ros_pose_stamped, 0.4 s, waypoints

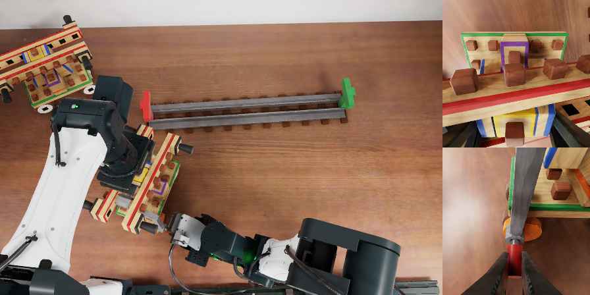R 148 136 50, 31 81 -50, 94 -35 1, 14. L 248 196 183, -4 -12 -99, 94 -34 0, 64. Camera 31 29 898, 35 0 -94, -3 -100 -1
right_pose: {position: {x: 0.1476, y: 0.1361, z: 0.0504}, orientation: {x: -0.711, y: -0.494, z: -0.414, w: 0.283}}
right_gripper: {position: 0.0138}
left_pose: {position: {x: 0.2478, y: 0.1957, z: 0.1833}, orientation: {x: 0.817, y: 0.573, z: -0.053, w: 0.037}}
left_gripper: {position: 0.0635}

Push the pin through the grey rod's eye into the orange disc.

right_pose: {position: {x: 0.1506, y: 0.1393, z: 0.0541}, orientation: {x: -0.708, y: -0.496, z: -0.414, w: 0.285}}
right_gripper: {position: 0.0000}
left_pose: {position: {x: 0.2469, y: 0.1963, z: 0.1783}, orientation: {x: 0.813, y: 0.578, z: -0.063, w: 0.030}}
left_gripper: {position: 0.0230}
